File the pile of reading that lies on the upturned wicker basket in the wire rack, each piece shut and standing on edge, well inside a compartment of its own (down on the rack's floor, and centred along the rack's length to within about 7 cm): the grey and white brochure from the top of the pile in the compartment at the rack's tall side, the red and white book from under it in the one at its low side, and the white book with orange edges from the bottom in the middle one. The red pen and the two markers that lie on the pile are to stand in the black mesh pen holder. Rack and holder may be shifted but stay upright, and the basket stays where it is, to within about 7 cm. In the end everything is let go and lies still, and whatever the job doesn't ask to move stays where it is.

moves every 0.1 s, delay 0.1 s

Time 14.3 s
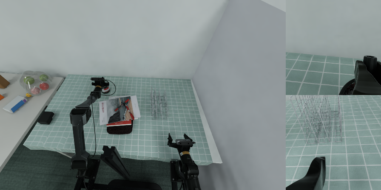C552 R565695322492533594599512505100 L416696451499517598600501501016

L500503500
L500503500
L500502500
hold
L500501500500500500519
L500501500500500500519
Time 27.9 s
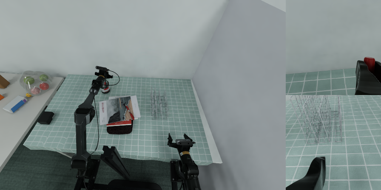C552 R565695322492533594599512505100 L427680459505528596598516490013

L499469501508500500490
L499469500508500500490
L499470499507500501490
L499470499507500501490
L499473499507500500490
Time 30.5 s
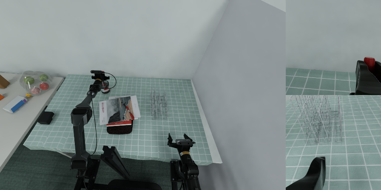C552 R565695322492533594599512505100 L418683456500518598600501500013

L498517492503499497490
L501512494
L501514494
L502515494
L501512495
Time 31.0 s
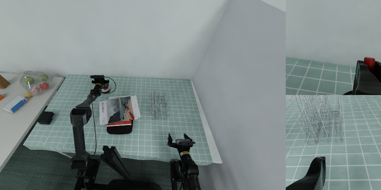C552 R565695322492533594599512505100 L416690453498515599600496503013

L502509497
L502508497
L502509496
L502510496
L502508497
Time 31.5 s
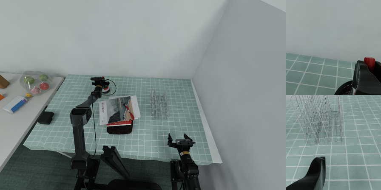C552 R565695322492533594599512505100 L416694451498515599600496503013

L502505498
L502504499
L502503500
L502503500
L502503500
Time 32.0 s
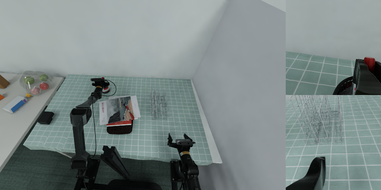C552 R565695322492533594599512505100 L416695450498514599600496503013

L502503500
L502503500
L501502500
L501502500
L501502500
hold
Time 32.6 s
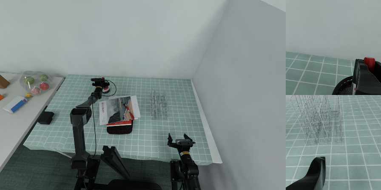C552 R565695322492533594599512505100 L417695450498514599600496502013

L500501500500500500522
L500501500500500500522
L500502500500500500517
hold
hold
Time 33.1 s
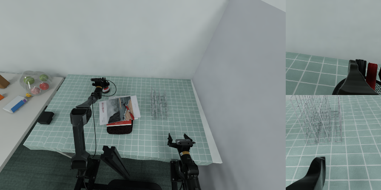C552 R565695322492533594599512505100 L417695450498514599600496502034

hold
hold
hold
hold
hold
hold
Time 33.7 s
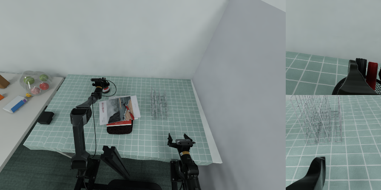C552 R565695322492533594599512505100 L417695450498514599600496502034

hold
L501495496
L501491491
L504484483497501498500
L507472477495501496500
L513469472491502492500
L519474469486502490500
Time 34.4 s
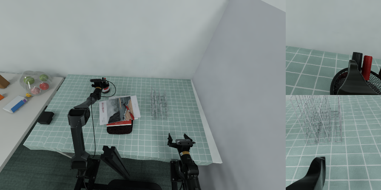C552 R565695322492533594599512505100 L417693445499520598600494502034

L527483467482503489500
L531489465480503489500
L524494474486502492500
L524495474486501493500
L527496472485501492500
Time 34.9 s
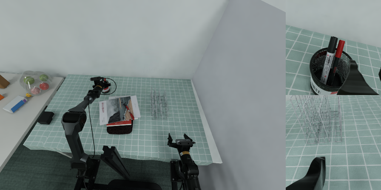C552 R565695322492533594599512505100 L427688433506540592598481502034

L525496474486500493500
L527495472486500493500
L528496469485499493500
L526495470486499494500
L528495469486499493500
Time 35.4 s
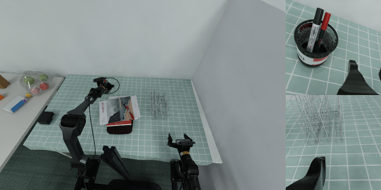C552 R565695322492533594599512505100 L437689422510557582596473507034

L528494467485498494500
L527493468486498494500
L528491467486497494500
L528489467487497494500
L528489467487497494500
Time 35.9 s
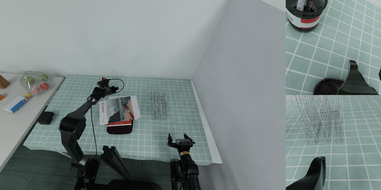C552 R565695322492533594599512505100 L448690409513572568593468516034

L528488466487496494500
L529488464487496494500
L529488463486496494500
L529488463486496494500
L529489462486496494500
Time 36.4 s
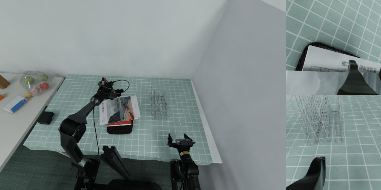C552 R565695322492533594599512505100 L461689393515584552590467528034

L530489461486496494500
L521490472491497495500
L518490474491497496500
L517491476492497496500
L518491475492497496500
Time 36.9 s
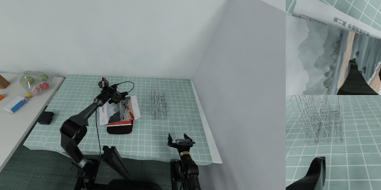C552 R565695322492533594599512505100 L469688382517590541587467536034

L516491477492498497500
L513491480494498497500
L508491486496499498500
L507493488496499498500
L507492489497500498500
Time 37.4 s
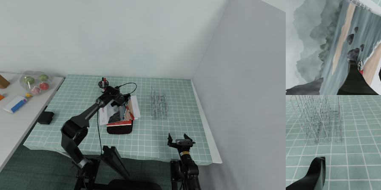C552 R565695322492533594599512505100 L474688375517592534585468542034

L507493488497500498500
L507494488496500498500
L507493488496499498500
L507493488496499499500
L506494490
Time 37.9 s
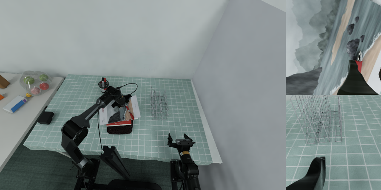C552 R565695322492533594599512505100 L476687372518593531584469544034

L504494493
L502495495
L501495496
L501495496
L501495496
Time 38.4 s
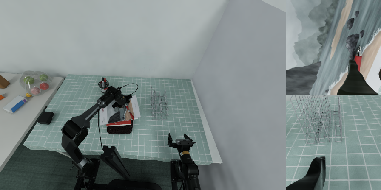C552 R565695322492533594599512505100 L477687371518594530584469545034

L501496496
L501497497
L501497499
L500497500
L500498500
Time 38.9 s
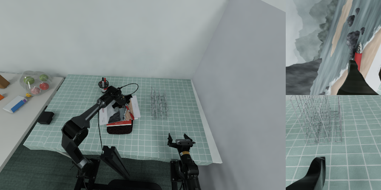C552 R565695322492533594599512505100 L477686370518594529584470545034

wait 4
L501504500
L502509500498500501500
L503516500496500502494
L504521501495500503494
L504523501495500503500
L503522501495500503500
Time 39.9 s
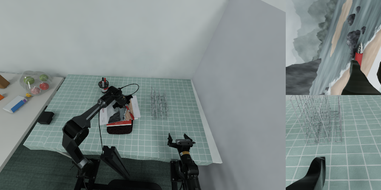C552 R565695322492533594599512505100 L478688370518595527584471545029

L502519501496500502500
L502518502497500502500
L502517502497500502500
L502518502497500502500
L502518502497500502500
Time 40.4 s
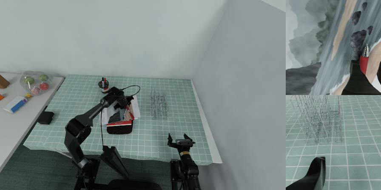C552 R565695322492533594599512505100 L478692370516596524585474546029

L502515502498500501491
L501512502499500501491
L501511502499500501495
L501510501
L501510501
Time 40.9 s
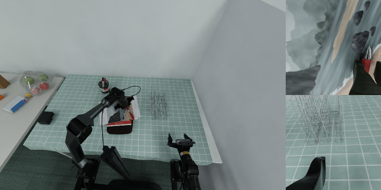C552 R565695322492533594599512505100 L479694370515596523585475546020

L501510501
L500509501
L500507500
L500506500
L500506500
L500506500
L500505500499500500480
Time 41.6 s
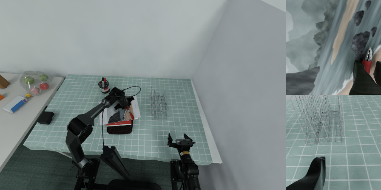C552 R565695322492533594599512505100 L479695371515596523585475546020

L500505500499500500480
L500504500499500500491
L499504500499500501491
L499503500499500501491
L499503499
L500503499
L500503500
L499503500
L500503499
L500503499
L500503499
L500503499
L500503499
L500503499
L500503499
L500503499
L500503499
L498496502501500500491
L496490505503501500491
L488478516508502500491
L480466526514502499491
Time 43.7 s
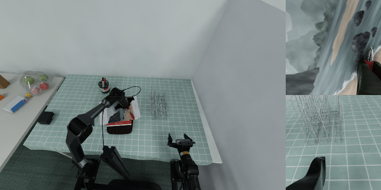C552 R565695322492533594599512505100 L479695371515596523585475546010

L474461534518503500491
L471456539520502500491
L471453539521503500491
L479456528517502499491
L479458527517502499491
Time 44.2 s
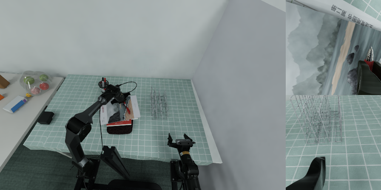C552 R565695322492533594599512505100 L471691384515592536587471540010

L476457530518501500491
L472455535521501501491
L477458528518501500491
L476461528517501501491
L474461530518501501491
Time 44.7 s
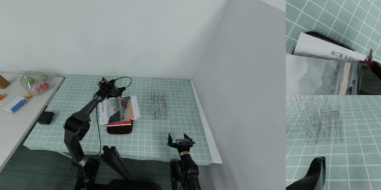C552 R565695322492533594599512505100 L462686395514586549588466534010

L471460535520501502491
L477465528516501502491
L476467528516501503491
L473466530517501504491
L470465534519502504491
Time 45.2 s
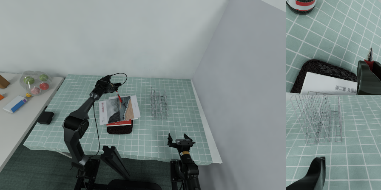C552 R565695322492533594599512505100 L453682408513578562590464526010

L476466527516501503491
L474466527516501504491
L472466529517501504491
L469467533518502505491
L475468525515501504491
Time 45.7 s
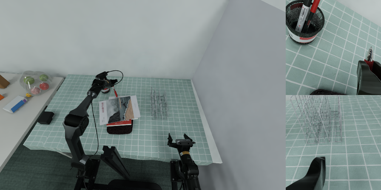C552 R565695322492533594599512505100 L443680421510568573592466519010

L475466525516501504491
L473466528518501505491
L471464533520501506491
L478465525517501505491
L476465524517500505491
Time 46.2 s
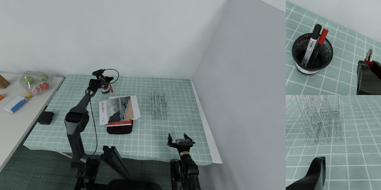C552 R565695322492533594599512505100 L434680432507559581594470514010

L472464526519500506491
L471464530521500507491
L479465522517500506491
L479465518516499505491
L479464516516499505491
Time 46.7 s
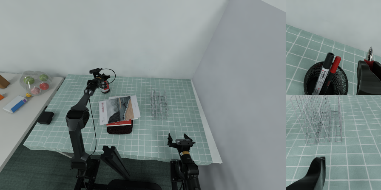C552 R565695322492533594599512505100 L424680443503546589596475509010

L481463516516500506491
L483464515515499505491
L485463512513499504491
L489463507512499503491
L489464505511499503491
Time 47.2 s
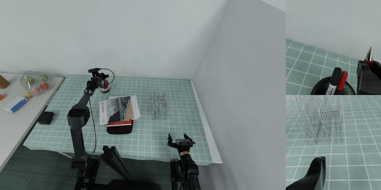C552 R565695322492533594599512505100 L420680449502537593598479507010

L489466505510499503491
L488467505510499503491
L487468505510499503491
L487467505510499503491
L488466504509499503491
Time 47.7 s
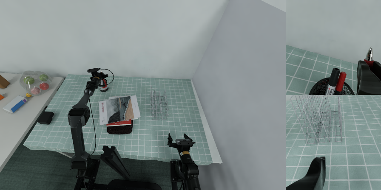C552 R565695322492533594599512505100 L417680451501532595598481506010

L491465502508499503491
L493465500508499502491
L495465499508499501491
L495465499507499501491
L495466499507499501491
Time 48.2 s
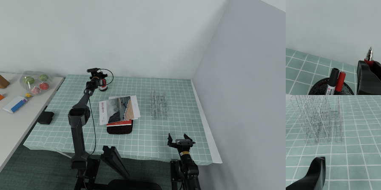C552 R565695322492533594599512505100 L416680452500531595598482506010

L496469498506499501491
L497474498505500501491
L499481498504500500491
L501489499
L501497500
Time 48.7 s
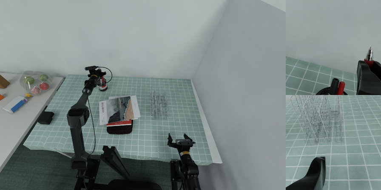C552 R565695322492533594599512505100 L414672452499525597598483506010

hold
hold
hold
hold
hold
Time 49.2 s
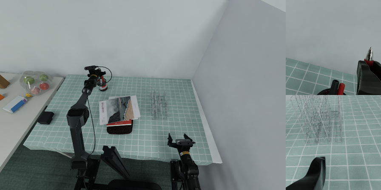C552 R565695322492533594599512505100 L414671452499525597598483506010

L501501504500501503491
L501500508500502507491
L501505513500502511491
L502515516498503513491
L503529515497502512491
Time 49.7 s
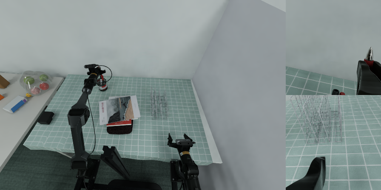C552 R565695322492533594599512505100 L414667455498520598599489504010

L504538512496502510491
L505544507496502506491
L506545503498502503491
L507545499
L506544497
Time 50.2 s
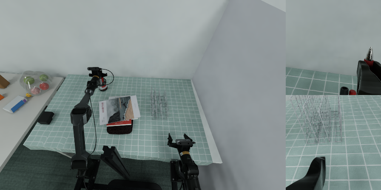C552 R565695322492533594599512505100 L414679458498521598600498502010

L505537497
L504531496
L504527496
L504525496
L504523496
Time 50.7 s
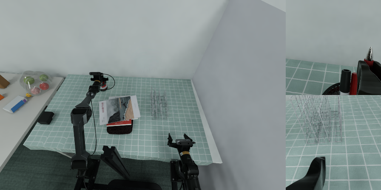C552 R565695322492533594599512505100 L414688456498521598600498502010

L504521496
L504519496
L503519496
L503518496
L503516497
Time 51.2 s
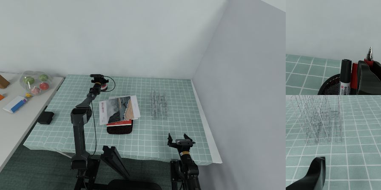C552 R565695322492533594599512505100 L414693455498521598600498502010

L503513498
L503511498
L503511499
L503511499
L503509499
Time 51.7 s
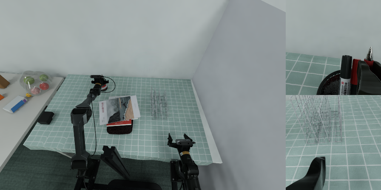C552 R565695322492533594599512505100 L415694455498521598600498502010

L502509499
L502507500
L502503500
hold
hold
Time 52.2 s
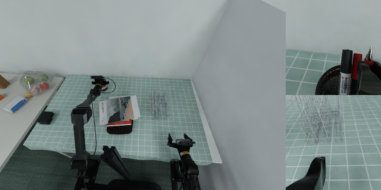C552 R565695322492533594599512505100 L415697454499523597600498502010

L500499500500500500525
L500499500500500500525
L500499500500500500518
hold
hold
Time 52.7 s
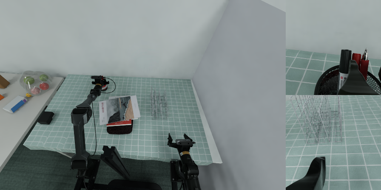C552 R565695322492533594599512505100 L415697454499523597600499502033

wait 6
R498498502501498498500 L500495495
R496496503502496495500 L500490490
R493492507503492491500 L501482479499500500500
R490488509505490487500 L501474470
R492488509505491489500 L501476474500500500500
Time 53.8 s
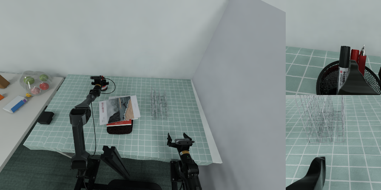C552 R563694323488533594599508510100 L415695450499525597600499502033

R492486509506492488500 L501479471500499500500
R491485509507491488500 L501483466498499500500
R489483510508490487500 L501484459497500500500
R487483510509490487491 L500485457498499499500
R487483510509490487491 L500487456498499499500
